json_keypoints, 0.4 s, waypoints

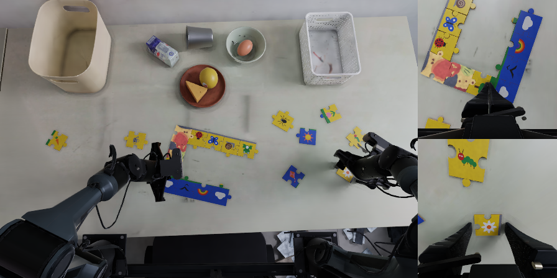R 224 -424 14, -2 0 -100, -60 -80 1, 67. L 228 119 15, 5 -35 -94, -100 -9 -1, 0. Camera 156 7 834, 21 -1 -98, -1 -100 0
{"right": {"points": [226.0, -424.8, 133.6, 250.2, -389.4, 13.3, 198.1, -459.0, 13.8]}, "left": {"points": [223.0, 160.6, 127.2, 218.4, 117.9, 14.7, 238.3, 119.8, 15.0]}}

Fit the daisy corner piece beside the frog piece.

{"right": {"points": [225.8, -423.7, 130.6, 248.3, -392.5, 10.4, 201.7, -454.7, 10.7]}, "left": {"points": [222.0, 161.1, 123.9, 215.3, 120.1, 10.9, 235.2, 121.8, 10.9]}}
